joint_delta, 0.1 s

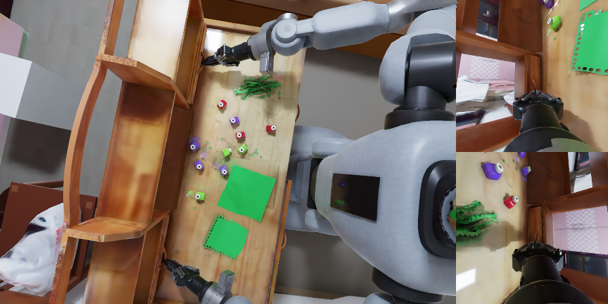R joints -102 44 36 112 -42 -3 -16, 435 -354 43, 84 15 -52, 53 -4 85, 7. L joints 92 -35 -23 -109 36 7 13, 489 301 41, 82 -26 -52, -53 4 -85, 7. Camera 321 -28 992, 0 -4 -100, -99 -11 0

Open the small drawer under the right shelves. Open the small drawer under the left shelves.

R414510538534490504535493 L574512466470498505471493
